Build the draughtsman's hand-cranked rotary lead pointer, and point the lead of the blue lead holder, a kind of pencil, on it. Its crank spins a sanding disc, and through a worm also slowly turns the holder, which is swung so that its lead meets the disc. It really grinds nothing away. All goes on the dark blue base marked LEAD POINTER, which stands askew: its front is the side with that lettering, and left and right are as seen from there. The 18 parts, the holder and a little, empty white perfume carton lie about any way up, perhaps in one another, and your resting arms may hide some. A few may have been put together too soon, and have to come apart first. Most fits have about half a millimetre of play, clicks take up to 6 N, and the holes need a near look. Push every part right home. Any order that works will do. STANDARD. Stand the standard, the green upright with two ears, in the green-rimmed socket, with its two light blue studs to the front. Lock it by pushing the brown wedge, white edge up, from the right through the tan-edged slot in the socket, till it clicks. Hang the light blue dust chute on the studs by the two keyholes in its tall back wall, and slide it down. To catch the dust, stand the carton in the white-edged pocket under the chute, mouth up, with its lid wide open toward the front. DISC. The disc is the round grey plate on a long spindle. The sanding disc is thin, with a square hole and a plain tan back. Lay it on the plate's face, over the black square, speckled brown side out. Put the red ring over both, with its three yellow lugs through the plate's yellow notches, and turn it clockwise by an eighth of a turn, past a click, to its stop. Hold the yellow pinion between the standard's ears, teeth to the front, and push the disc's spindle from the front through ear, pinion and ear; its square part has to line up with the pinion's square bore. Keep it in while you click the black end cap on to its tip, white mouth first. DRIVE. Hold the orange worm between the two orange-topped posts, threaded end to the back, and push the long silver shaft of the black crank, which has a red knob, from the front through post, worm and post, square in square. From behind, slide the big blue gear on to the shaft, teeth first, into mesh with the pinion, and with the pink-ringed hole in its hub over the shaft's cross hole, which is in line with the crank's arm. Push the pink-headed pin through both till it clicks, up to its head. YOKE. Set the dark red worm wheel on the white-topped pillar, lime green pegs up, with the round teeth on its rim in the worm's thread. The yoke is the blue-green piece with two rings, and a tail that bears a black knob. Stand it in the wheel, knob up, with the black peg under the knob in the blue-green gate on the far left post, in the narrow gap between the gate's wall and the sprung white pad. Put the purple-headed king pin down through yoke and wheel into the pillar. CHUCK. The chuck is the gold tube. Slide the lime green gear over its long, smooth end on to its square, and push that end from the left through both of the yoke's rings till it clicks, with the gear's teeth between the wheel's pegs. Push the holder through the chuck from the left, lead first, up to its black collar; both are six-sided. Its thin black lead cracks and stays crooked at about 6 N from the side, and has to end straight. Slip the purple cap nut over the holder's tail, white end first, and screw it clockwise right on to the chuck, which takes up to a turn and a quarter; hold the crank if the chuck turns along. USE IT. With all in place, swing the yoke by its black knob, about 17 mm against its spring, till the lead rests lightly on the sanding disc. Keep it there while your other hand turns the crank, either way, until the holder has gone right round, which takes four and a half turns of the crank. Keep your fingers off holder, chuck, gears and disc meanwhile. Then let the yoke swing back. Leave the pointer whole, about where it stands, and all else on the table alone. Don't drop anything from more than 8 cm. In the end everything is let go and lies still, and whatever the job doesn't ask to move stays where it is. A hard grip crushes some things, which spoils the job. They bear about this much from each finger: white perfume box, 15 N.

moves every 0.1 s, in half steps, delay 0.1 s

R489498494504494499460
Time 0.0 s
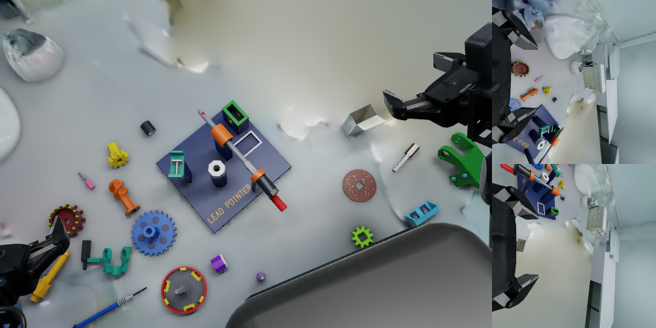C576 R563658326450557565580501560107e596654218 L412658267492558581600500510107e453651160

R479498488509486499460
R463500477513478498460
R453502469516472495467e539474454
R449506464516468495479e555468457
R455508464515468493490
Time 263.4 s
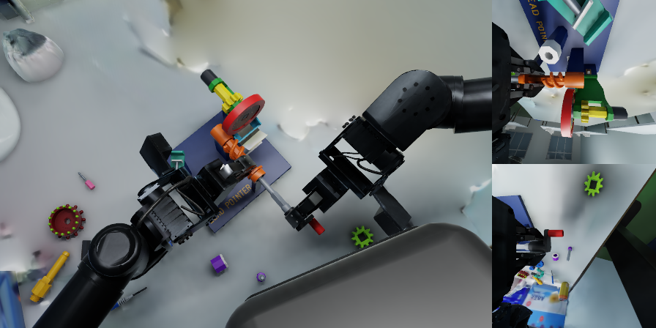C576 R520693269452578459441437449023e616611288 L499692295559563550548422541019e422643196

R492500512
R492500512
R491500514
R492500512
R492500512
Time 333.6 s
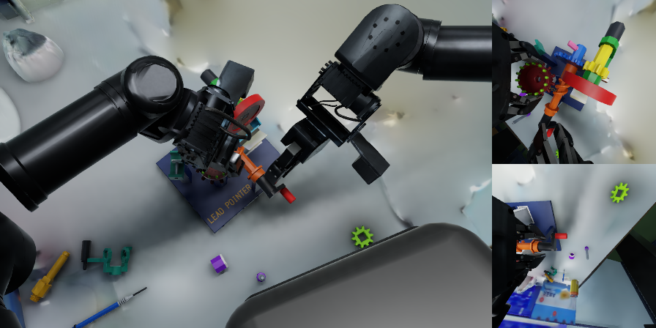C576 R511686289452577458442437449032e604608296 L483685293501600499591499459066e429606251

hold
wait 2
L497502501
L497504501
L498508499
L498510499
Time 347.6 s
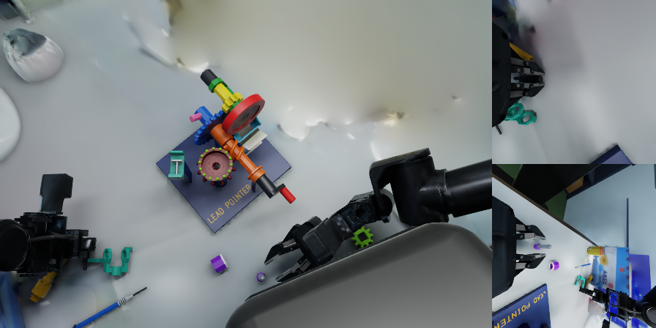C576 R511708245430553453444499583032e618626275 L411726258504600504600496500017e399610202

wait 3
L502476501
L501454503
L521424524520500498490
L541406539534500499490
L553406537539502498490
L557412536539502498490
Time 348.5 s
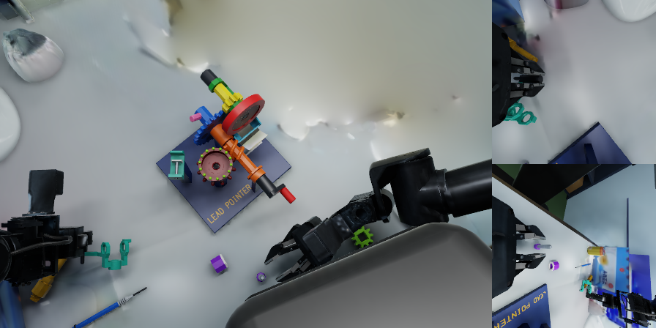C576 R511708245430553453444499583032e618626275 L415711263503598519600497501017e396604194

L557420532539502498490
L556424534539502498490
L557430532539500498490
L559434533539500498490
L560442529537502498490
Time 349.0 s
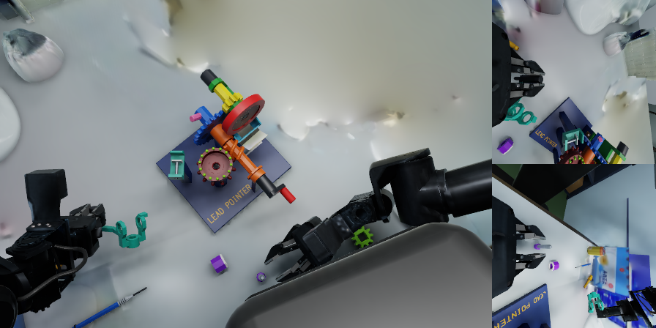C576 R511708245430553453444499583032e618626275 L427690273502584553600497500017e395597181

L561448527537502498490
L559452526537502498490
L561454527535502497490
L561458527535502497490
L564460530537502496490
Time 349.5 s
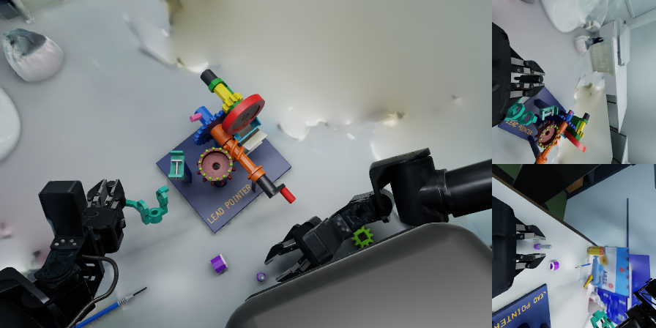C576 R511708245430553453444499583032e618626275 L439676283502561580600499499017e396599179

L562468528535502495490
L560472529535502497490
L557478532535500497490
L557482532535500497490e524572527
L537494517520502496490e519548513
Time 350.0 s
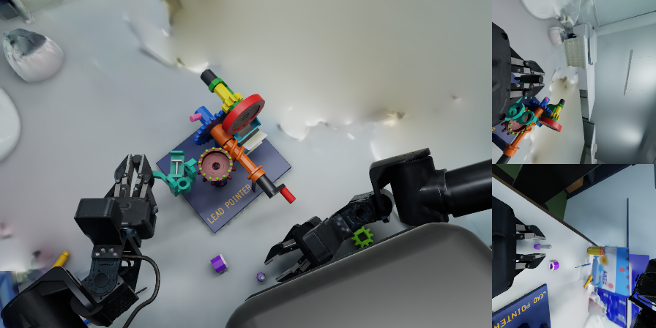C576 R511708245430553453444499583032e618626275 L453666291503529596600499497017e398610185

L529498514518500496490
L531490521523500500490
L537494521522500499490
L521498513513500498490
L516506510507500498490
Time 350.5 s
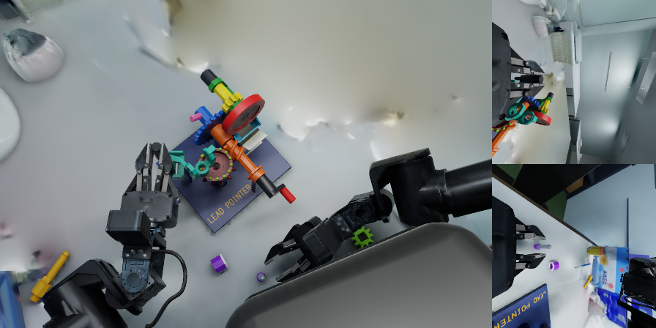C576 R511708245430553453444499583032e618626275 L460664296503511599600499497017e403622190

L513510511509500499490
L516510510509500499490
L512510508507500498490
L512506508507500498490
L511506506506500500490
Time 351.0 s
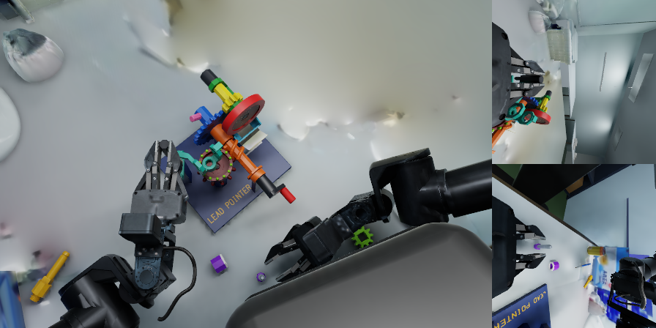C576 R511708245430553453444499583032e618626275 L463667298503504600600498497017e407627192

L511504506504500499490
L510504508505500498490
L508502507
L505502504
L504498501
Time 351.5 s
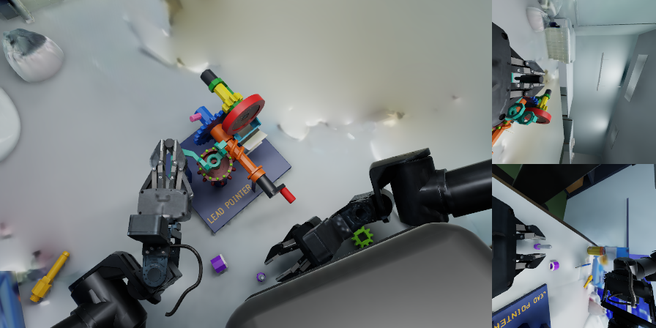C576 R511708245430553453444499583032e618626275 L464669299503501600600498497017e409630194

L504496501
L503496503
L503496503
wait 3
L501500498502500501490
L501504498
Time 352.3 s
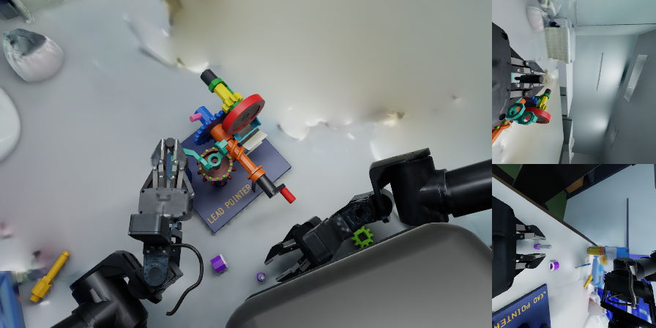C576 R511708245430553453444499583032e618626275 L465668299503500600600498497017e409630194

L499510497
L499514497
L501510498
L501512498
L501514498
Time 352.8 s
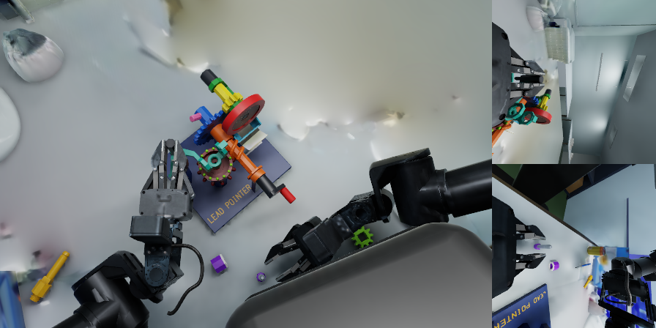C576 R511708245430553453444499583032e618626275 L465669299502499600600498498017e410631194

L501512498
L501510498
L501512498
L501512496
L503512497
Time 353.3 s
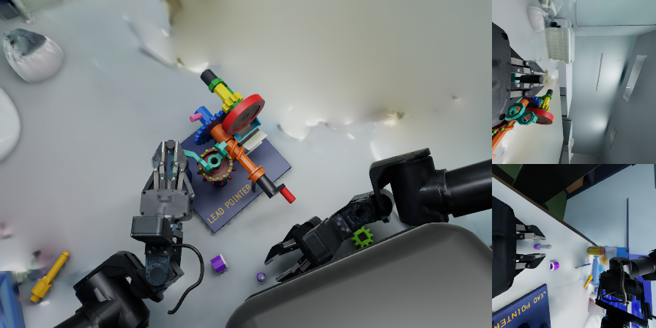C576 R511708245430553453444499583032e618626275 L465671299502499600600498498017e411632195

L503514499
L501512498
L501512496
L501514496
L501514496
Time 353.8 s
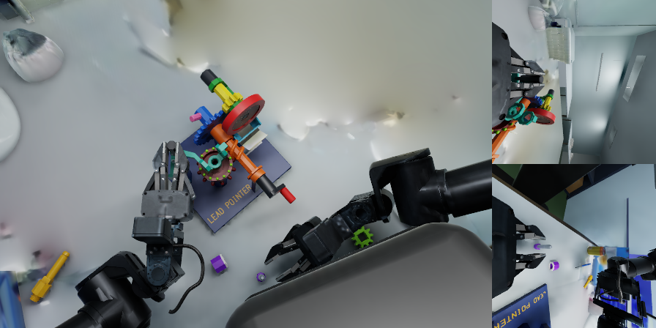C576 R511708245430553453444499583032e618626275 L465673299502498600600498498017e412633195

L501518498
L500500500500500500490
L500500500
hold
hold
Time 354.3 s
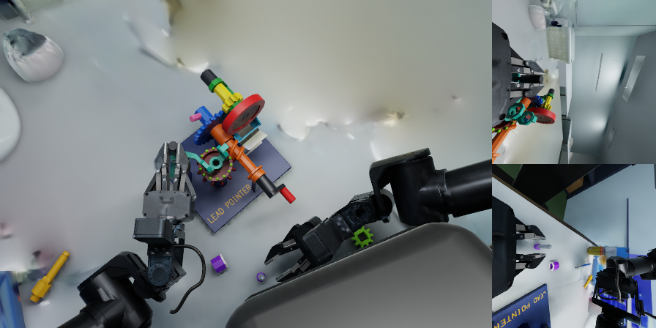C576 R511708245430553453444499583032e618626275 L465673299503498600600497497017e412634195

hold
L499502497499500502490
L497504497496500505490
L497508497
L501508498
L501508498
L503510499
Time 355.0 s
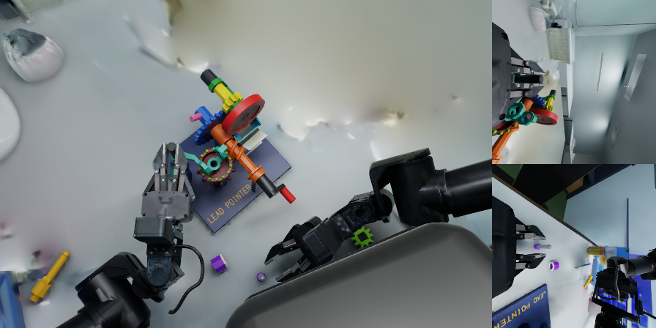C576 R511708245430553453444499583032e618626275 L464675299502499600600499498017e412633195

L503512497
L505510498
L503508497
L503508497
L503508497
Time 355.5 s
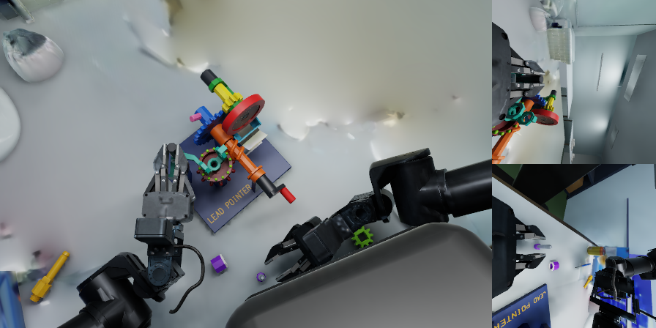C576 R511708245430553453444499583032e618626275 L464675299502499600600499498017e413634195

L503508497
L503508497
L503508497
L503508497
L503508497
L503508497
L503508497
L503504497500500500490
L503502497504500499490
L503504499
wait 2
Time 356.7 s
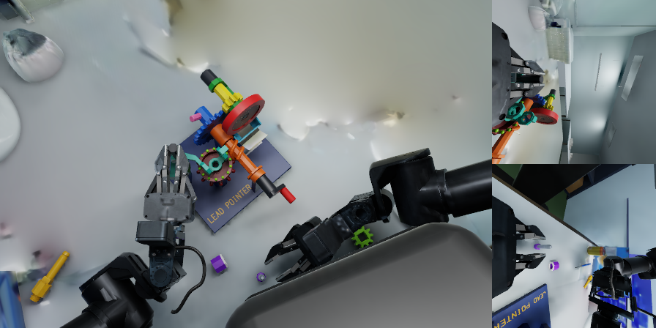C576 R511708245430553453444499583032e618626275 L465675299502497600600499498017e414635195

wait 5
L498502499500500500514
L498502499500500500510
L498502499500500500507
hold
L501500485
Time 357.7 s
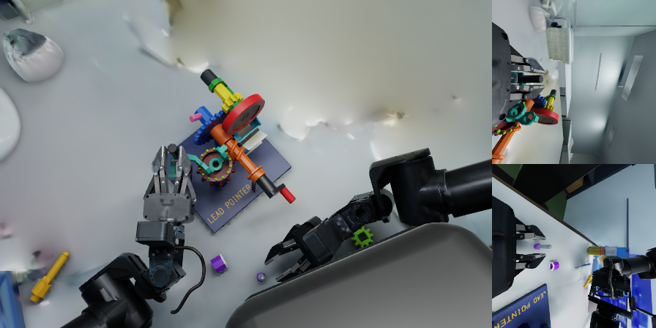C576 R511708245430553453444499583032e618626275 L465676299502497600600499498026e414635195

L500500475
L499502472
L499502483
L499500485
L499500483
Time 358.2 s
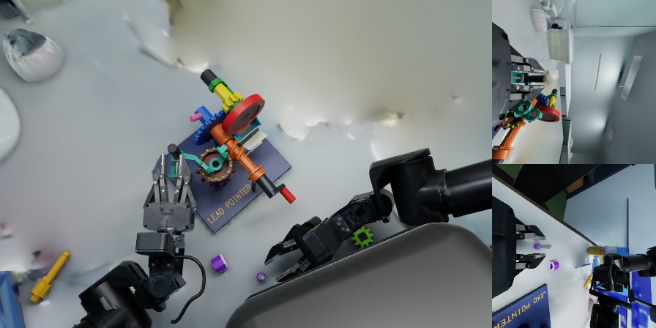C576 R511708245430553453444499583032e618626275 L465676294502496600600499498026e413635193

L499502483
L499500485
L498500487
L501500485
L501500485
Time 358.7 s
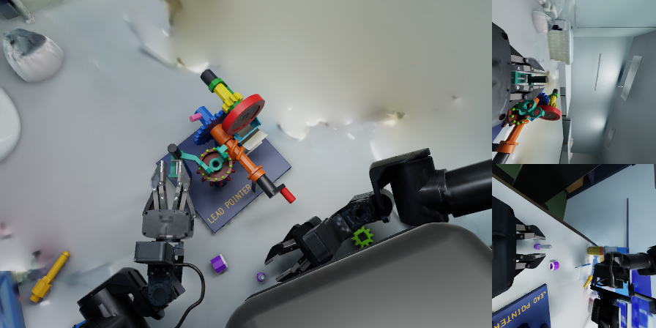C576 R511708245430553453444499583032e618626275 L465676291502496600600499498026e412634191

L499500491
L499500496
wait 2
R497504497499502502500
R493506496497504501500
R494508494497504501500
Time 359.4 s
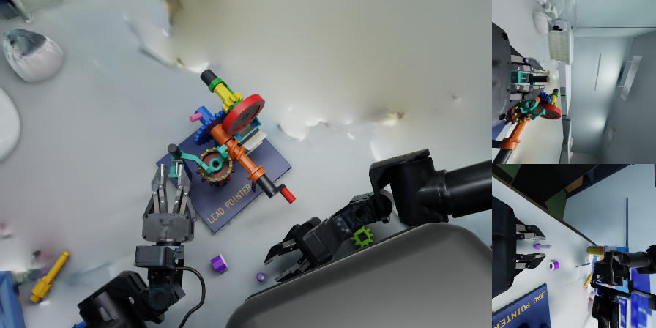C576 R511709245429552453445499583032e617627275 L465676290502497600600499498026e412634190

R493508496499504504500
R495506496
R496506494499504502500
R493506496499504502500
R494508494497504501500
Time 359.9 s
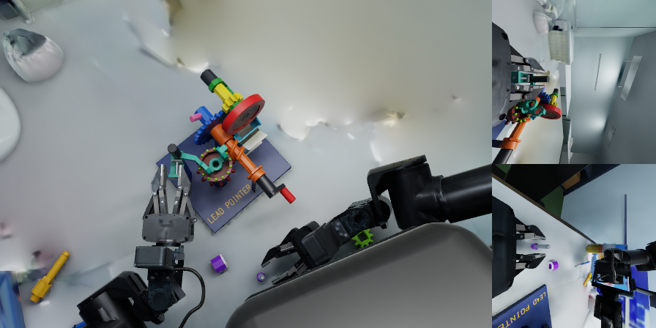C576 R509710243426550455448499585032e616629274 L465676290502497600600499498026e412634190

R493506496497504501500
R493506496499504502500
R492504497
R493504496
R491506497
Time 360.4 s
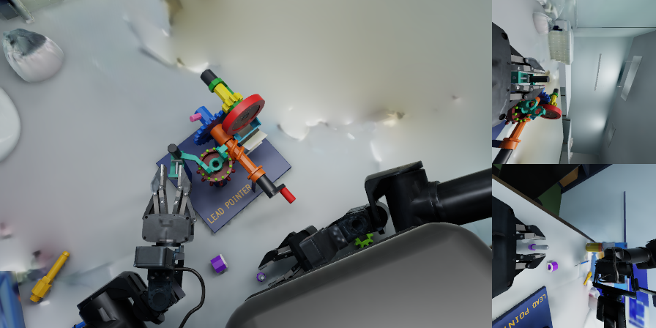C576 R508711242425549456450500586032e615631273 L465676290502497600600499498026e412634190

R491508497
R491506497
R492506497
R492506497
R492508497
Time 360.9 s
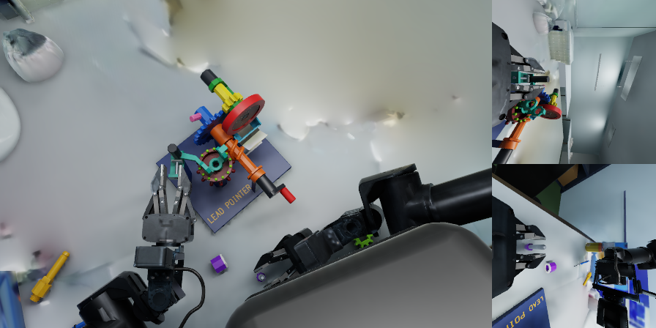C576 R505712241424549456450499586032e613632273 L465676290502497600600499498026e412634190

R491508495
R493508496
R496504499
hold
hold
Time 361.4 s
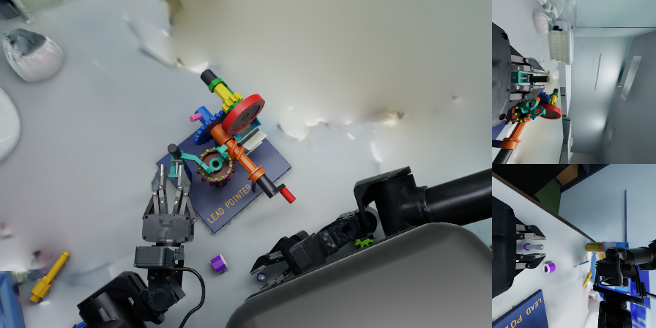C576 R504714240424549456450499586032e612634272 L465676290502497600600499498026e412634190

hold
R500502500500500500468
R500502500500500500468
R500500500500500500481
R500500500500500500489
R500500500500500500489
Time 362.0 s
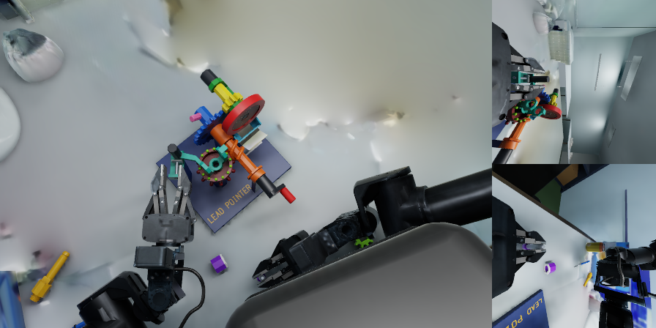C576 R504714240424549456450499586012e612633272 L465676290502497600600499498026e412633190

R500500500500500500489
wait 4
R500478500 L499494496505504504505
R499454502499502502490 L498486493509510510505
R494436517492506510490 L497482490513514513500
R492432531486510516490 L497474490516516516500
R493444532488510517490 L496478492512514515500
R493444532486512516490 L494476494514516513500
